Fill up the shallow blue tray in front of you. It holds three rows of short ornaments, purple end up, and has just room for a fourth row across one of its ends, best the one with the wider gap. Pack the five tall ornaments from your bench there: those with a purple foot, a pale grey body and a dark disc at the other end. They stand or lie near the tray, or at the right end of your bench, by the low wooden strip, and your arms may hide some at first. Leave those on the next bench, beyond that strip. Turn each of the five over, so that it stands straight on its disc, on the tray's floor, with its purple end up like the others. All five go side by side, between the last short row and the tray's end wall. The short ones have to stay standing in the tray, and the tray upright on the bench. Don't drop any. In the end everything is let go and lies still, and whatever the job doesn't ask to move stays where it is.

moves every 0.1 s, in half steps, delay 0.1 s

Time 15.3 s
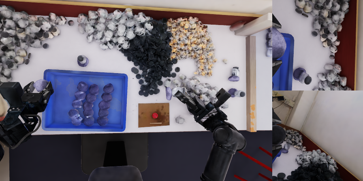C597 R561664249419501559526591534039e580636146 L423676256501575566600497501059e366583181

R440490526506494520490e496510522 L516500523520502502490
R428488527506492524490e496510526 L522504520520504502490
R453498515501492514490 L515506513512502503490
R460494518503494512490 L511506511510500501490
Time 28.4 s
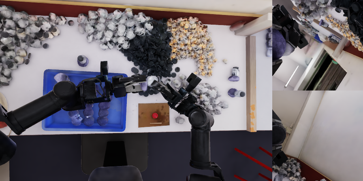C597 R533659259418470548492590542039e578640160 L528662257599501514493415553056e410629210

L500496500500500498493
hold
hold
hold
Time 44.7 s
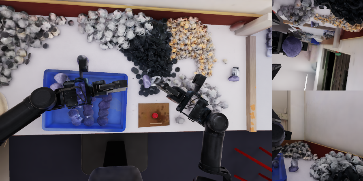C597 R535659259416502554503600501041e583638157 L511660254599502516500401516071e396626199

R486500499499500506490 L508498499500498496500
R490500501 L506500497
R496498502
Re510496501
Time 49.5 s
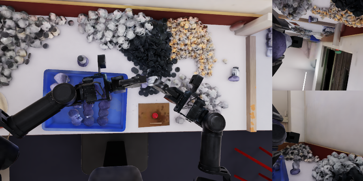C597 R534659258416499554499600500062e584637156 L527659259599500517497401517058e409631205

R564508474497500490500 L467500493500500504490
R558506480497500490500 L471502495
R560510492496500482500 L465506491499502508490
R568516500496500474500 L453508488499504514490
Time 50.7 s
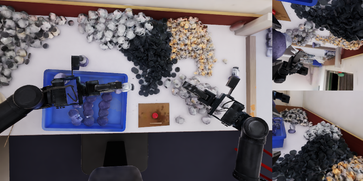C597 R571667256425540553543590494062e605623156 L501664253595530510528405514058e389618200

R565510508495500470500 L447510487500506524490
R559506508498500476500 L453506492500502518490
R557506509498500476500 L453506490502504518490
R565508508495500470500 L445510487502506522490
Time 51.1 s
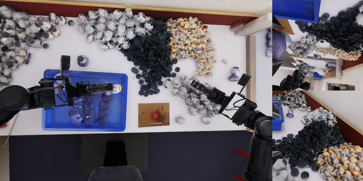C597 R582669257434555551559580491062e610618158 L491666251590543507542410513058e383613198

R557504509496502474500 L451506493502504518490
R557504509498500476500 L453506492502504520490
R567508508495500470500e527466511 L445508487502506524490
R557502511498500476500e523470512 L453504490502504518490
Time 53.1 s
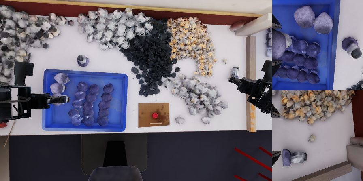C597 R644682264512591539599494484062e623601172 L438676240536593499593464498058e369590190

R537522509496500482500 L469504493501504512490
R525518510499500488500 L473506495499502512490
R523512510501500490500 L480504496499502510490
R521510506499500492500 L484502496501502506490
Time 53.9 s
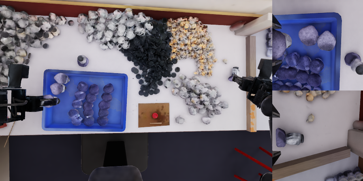C597 R656689265528589536596476485062e622603177 L430678238524597498597476495058e369587189

R513506505501500494500 L489504495
R511506505501500494500 L491504495498500504490
R506504501 L494502497
hold
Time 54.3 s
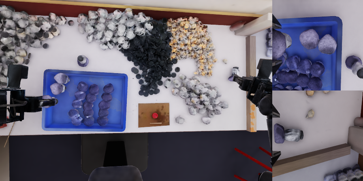C597 R658690265531588536595473485062e621604178 L428678238521598498598479495058e368587189

R500498504
R500498504
hold
hold
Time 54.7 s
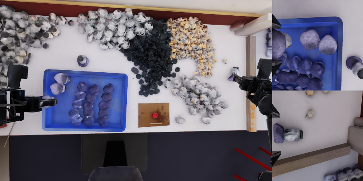C597 R658690266531588536595473485062e621604178 L428678238521598498598479495058e368587189

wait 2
R502508504498500500495 L508506499500500502490
R505516508498500500495 L514514499500500504490
R507530513496500500500 L524530496501502512490
R514542519496500500500 L527542493502502520490
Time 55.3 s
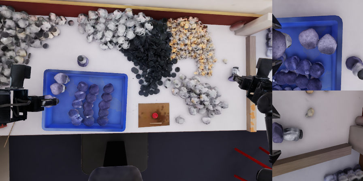C597 R659693266532588534595472486058e620606181 L429680238517598499598483495058e369590190

R515552529496500502500 L529550491500502518490
R515552529 L519552492500500518490
R506534526498500502500 L510538495499500512490
R506526520 L508534495499500506490
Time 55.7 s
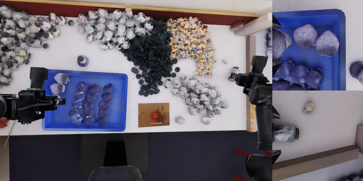C597 R663702270531589532595471487058e615610189 L432689238504600500600496495058e373598194

R510526519 L500534500
R506528516 L502534496
R503520512 L500524498500500502490
R501512510 L500520498
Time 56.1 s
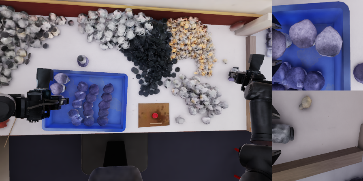C597 R665708273531590531595471487058e611613198 L433696237501600499600499495058e376603195

R503512508 L502518498
R503512506 L500518498
R501512506 L500516498
R501510506 L500514498
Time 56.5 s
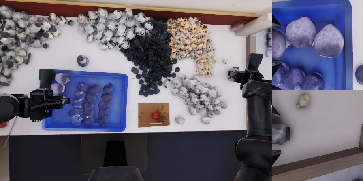C597 R666711274531590531595472487058e608614202 L433699237500600499600500495058e377604195

R501508506 L500514498
R501508506 L500512500
R500504504 L500508498
L500506498
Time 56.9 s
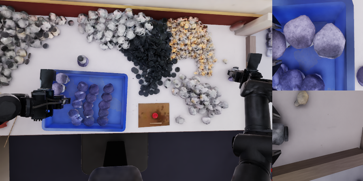C597 R667713275531590531595472487058e606614206 L433701237500600499600500494058e377605195

L500506498
L500506498
L500506498
L500506498
L500506498
L500506498
L500506498
L500506498
L500506498
L500506498
L500506498
R500500500500500500493 L500504498
R500500500500500500493 L500502500
R500502500500500500486 L500502500500500500514
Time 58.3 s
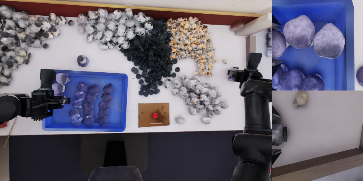C597 R666713275531590532595472487054e605614206 L433701237500600499600500495058e377605196

R500502498500500500486 L500502500500500500510
R500502498500500500486 L500502498500500500507
R502502496498502500486
R502502496498502498486
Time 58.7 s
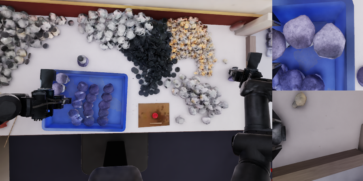C597 R666713275531590532595472487041e605614206 L433701237500600499600500495068e377605196

R500500498500500500493
R500502498500500500493
R500488498500500500493 L500490500
R500474498 L500480500
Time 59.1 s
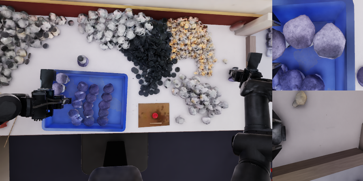C597 R666713275531590532595472487040e606613205 L434701237500600499600500495068e377605195

R506440499 L500460502
R508414501 L503442506
R511400505 L515438513505496491500
R508398503 L528440515509494485500
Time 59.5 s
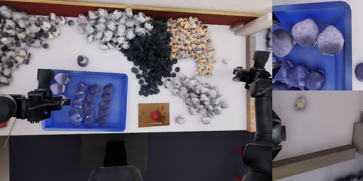C597 R665701275530590531595473487040e613610197 L435693237502600499600498495068e375602195

R492410505504502502490 L536452517510492481500
R478422506507504507490 L544460516510490479500
R478446504505502508490 L533472511506492483500
R468456505507504509490 L533476509506494483506
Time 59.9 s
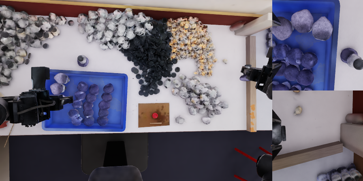C597 R662685275527591533596477484040e619604190 L443684240515599506599485501068e373598192

R448460505512508517490 L535474511508492483506
R442460506514508519490 L537472511508490481500
R442470504512508519490e491528473 L539472512508492481500
R436480504512508521490e484538477 L539474512508492481500
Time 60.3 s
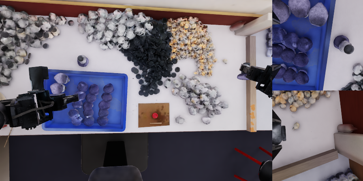C597 R651677276517591538597491478040e620604185 L451678243528595513596471506073e372596191

R434482508514510521490 L537474513508492481500
R436484506512510521490 L535478511508492483500
R432488506514508523490 L539480512508490481500
R436488508514508521490 L539482510508492481500
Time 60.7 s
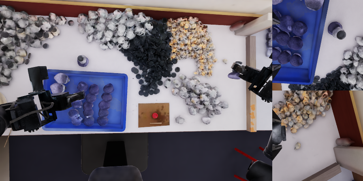C597 R637674277505589545596508472040e616612181 L459673246540589522590457510073e371596189

R436490506512510521490 L537486511508492483500
R432488508512510523490e478530478 L541490510508492481500
R436488508512508521490e482524476 L541492508508492481500
R442490504512508519490 L541492508506492481500
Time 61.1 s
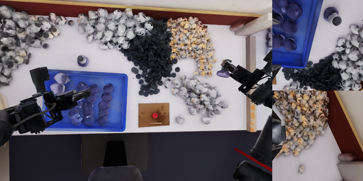C597 R622672279494585553591527468040e610620177 L467670249550581531582445512073e372598188

R434488504514510521490 L543492508506492479500
R438490506512510521490 L541494508506492481500
R436490506512510521490 L541496506506492481500e515534489
R434488508514510523490e460532476 L543492508508492479500
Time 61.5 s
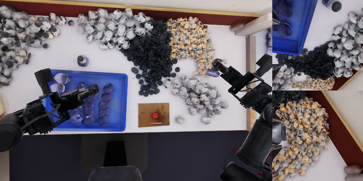C597 R609670279485578560583543465040e603627173 L476668252559571538573433513073e374603188

R434490506512508521490e462530476 L537494511506492481500
R438492502510510519490 L537494511506492481500
R432486506514510523490 L541494512508490479500
R434488506512508521490 L539496508506492481500
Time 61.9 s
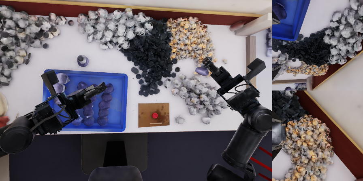C597 R595668281478570568573558464040e594634168 L484666255566559547561422512073e377610186

R434488504512510521490 L539496508506492481500
R432488506512510523490 L539494512508490481500
R434492504512508523490 L539496508506492481500
R432488506512508521490 L541496508506492481500
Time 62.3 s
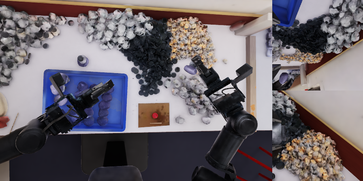C597 R581666282472559576560572466040e582639164 L492664257570546554549413511073e382617184

R428488505512510523490e461508468 L541496512506490481500
R430488505512508523490e472502464 L539496508506492481500
R430498499510506519490 L539496510506492481500
R428492503512508521490 L539496512506492481500
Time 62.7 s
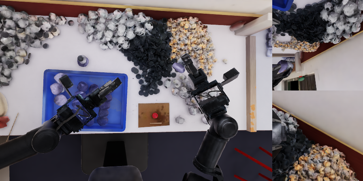C597 R568664283469547583545584469040e574641158 L500662260572533561535407508073e389625183

R430490505510508523490e467502473 L539494508506492481500
R432488504510508523490e477498472 L537496511508490481500e548540481
R426492501512506521490 L541496510508490479500e554540481
R430492501512506521490 L537496513504492482500
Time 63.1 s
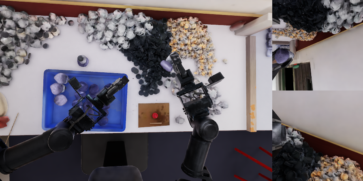C597 R554662284468534588529592475040e565642153 L509661262572518567521402504073e398633181

R440492504510506519490e476498482 L531496511505494485500
R452492505507506515490e497496486 L525496510505494487500
R456496500505504512490 L521500506503494490500
R466496501505504510490 L516500504503496492500
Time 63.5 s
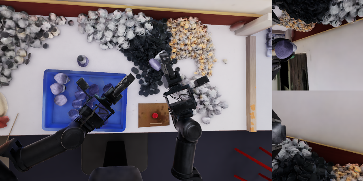C597 R543660285468524592516597481040e560642150 L515659265570507571510401500073e406638179

R472494503503502508490e514498495 L514500503501498494500
R482496502503502506490e534496497 L510500503502498496500
R482500500502500504490 L508500503
R482500500502500504490 L508500503502498498500
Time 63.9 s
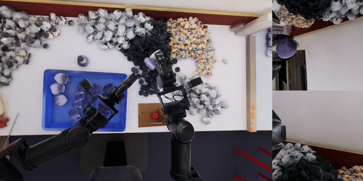C597 R538659285469520593510598483040e560642149 L517659265569503573506400499073e410639179

R486496501502502504490e522498502 L508498503502498496500
R486496503502502504490e532498503 L508500501
R482498500502498502490 L506500501502498496500
R490498501 L504500502
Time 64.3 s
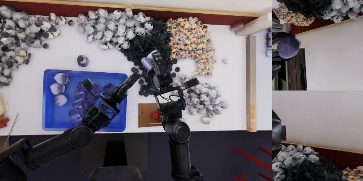C597 R535659285470517594507598484040e563641149 L519658266568500573503400497073e412640179

R498498504
R500498504
R500496504e510500503
R502494504e510500503
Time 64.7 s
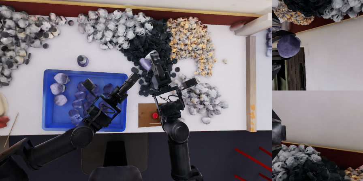C597 R534660285469517594506599484040e564641149 L519658266568500574502400497073e413641179

R500494504
R500496502
hold
hold
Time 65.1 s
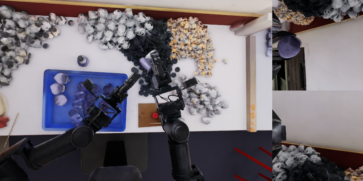C597 R534659285469517594507599484040e564641149 L519659266568500574502400497073e413641179

hold
L505498510500500504500
L510494519503500508500
L517488531505500510500
L522490536505500512500
L521490532507500509500
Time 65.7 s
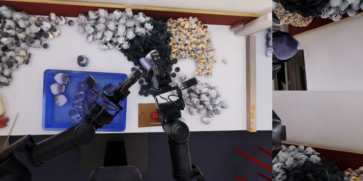C597 R534659285469517594507599484040e565641149 L522658270567503574509400496073e415641182

L518492524507502505500
L516496519502502504500
L512496517502500504500
L511496515
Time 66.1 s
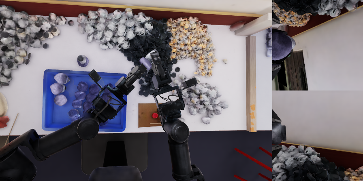C597 R534659285469517594507599484040e565641149 L525657275567503574513401493073e418642186

L511498513502500504500
L507498509
L507498507
L509500511502502502500
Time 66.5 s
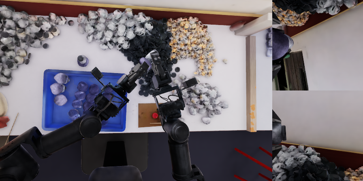C597 R534659285469517594507599484040e565641149 L527657277567504574514401492073e420642188

L509498507
L502496504502500502493
L502498502500500502493
L502498502500500500486
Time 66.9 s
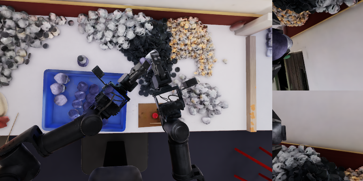C597 R534659285469517594507599484040e565641149 L528657278568504574515402491070e421642189

L500496502500500500486
L500498500500500500486
L500498500500500500486
L500500500500500500486
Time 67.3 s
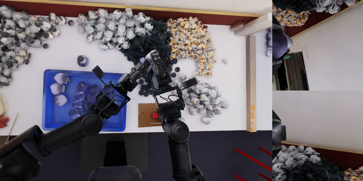C597 R534659285470517594506599484040e565641149 L528657278568504574515402491056e421642189

L500500500500500500493
L500500500500500500493
L500500500500500500493
hold
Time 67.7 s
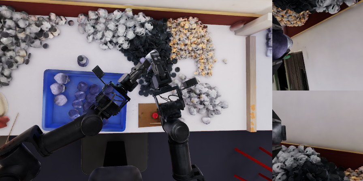C597 R534659285470517594506599484040e565641149 L528657278568504574515402491056e421642189

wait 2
R500500500500500500517
R500500500500500500517
R500500500500500500513
hold
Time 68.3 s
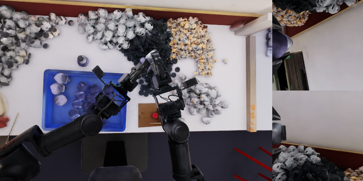C597 R534659285470517594506599484054e565641149 L528657278568504574515402491056e421642189

hold
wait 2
R505498485 L493500495
R509494471 L489500489
R506502459502496496500 L469504473498502504490
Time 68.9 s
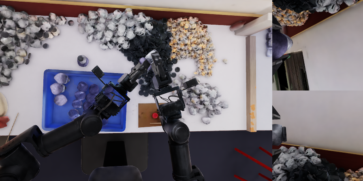C597 R534658284469516594506599485055e566640148 L527657277568504574515402491056e420641189

R502506454505490489500e570474473 L454506462495504509490
R489512469506484483500e580478496 L444512459491508515490
R472518485508478479500 L440512462490512519490
R474514498507482485500 L447508473492510517490
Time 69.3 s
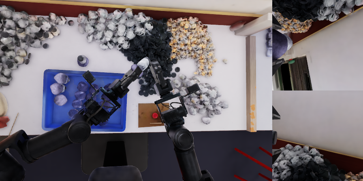C597 R533658277463514592515598491055e576637145 L518659270570513570523403495056e409638186

R476514504507482485500 L447508473492508519490
R472512505510480481500 L443510467488510521490
R476512504508484483500 L445510471490510519490
R476512504509484485500 L445508473492512519490
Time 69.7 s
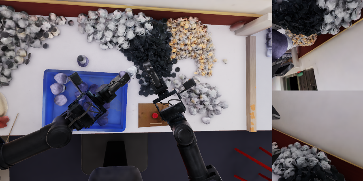C597 R527661277452514587528596500055e581637150 L506661264572529563537407500056e395630185

R472514505510480483500 L441510469490512521490
R476512506508482483500 L442508477492510521490e453454490
R476510506508482483500 L445508475490510519490e457454490
R472510505510480483500 L439510470488510521490
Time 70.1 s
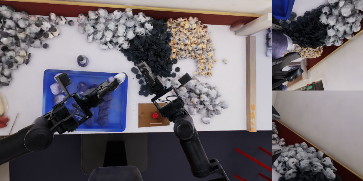C597 R522663278443514581538592511055e585637156 L495664258572544554550414504056e384620184

R476510506509482485500 L443510473490510521490
R476510506508484483500 L443508475492510521490
R473512507510482481500 L439510472490512521490
R474510504511482485500 L445510475490510519490
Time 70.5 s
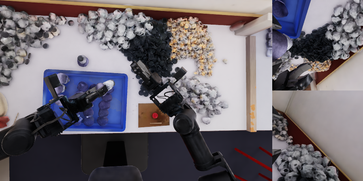C597 R516665278434516573547585523055e587637163 L483667251568559544563423506056e376609184

R476510506511482485500 L444508477492510521490
R474512506510480483500 L441508469490512521490
R476510506508482483500 L443508475492510521490
R477508508508484483500 L443508475490510521490
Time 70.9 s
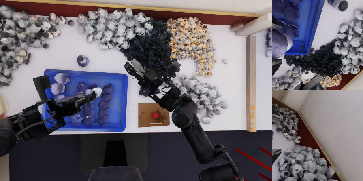C597 R510668279426519565552577536055e589637170 L471670244561572534575434507056e371598184

R473510507510482483500 L439510472488512521490
R474508506511482485500 L444508479492510519490
R476510506508482483500 L444510477492510521490
R474512506510482481500 L437512472488512523490
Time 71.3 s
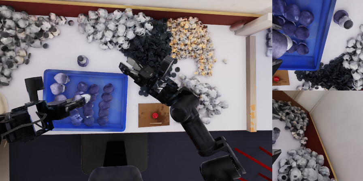C597 R505670279421524556555568548055e590636177 L459672238552583523584446505056e368589183

R476508506511484485500 L442510477490510519490
R474508506509482485500 L442510479492510519490
R473510507510480483500 L437512472490510523490
R477506508511482485500 L444510477490508521490
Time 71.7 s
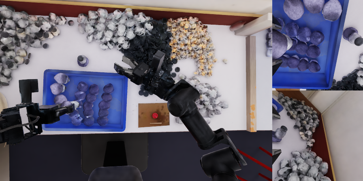C597 R499672280417531547556557560055e590635185 L447674231540591511592460501056e367584183

R474508506510482483500 L446510477490510519490
R471512507510480481500 L439510474490512521490
R474506506509484485500 L450508481492508517490
R471508509510482483500 L465506487495506513490
